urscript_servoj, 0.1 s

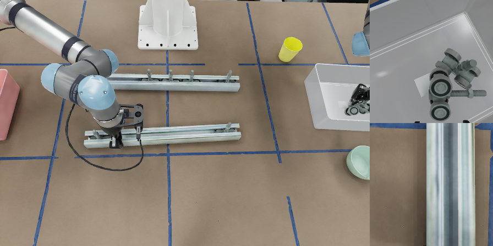R joints 40 -51 78 -79 116 -31, 538 -175 24, 0 0 -100, 100 3 0, 54. L joints -67 -90 -94 -98 -129 185, 467 696 99, -12 12 -99, 50 87 4, 56. Camera 853 -6 814, -42 7 -91, 5 100 5
servoj([0.6923, -0.8824, 1.3565, -1.3731, 2.0253, -0.5363]) # right
rq_move(98) # right
servoj([-1.1698, -1.5788, -1.6345, -1.7033, -2.2468, 3.2238]) # left
rq_move(92) # left

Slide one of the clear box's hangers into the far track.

rq_move(214) # right
servoj([-1.1270, -1.5790, -1.5570, -1.8134, -2.2352, 3.1706]) # left
rq_move(93) # left
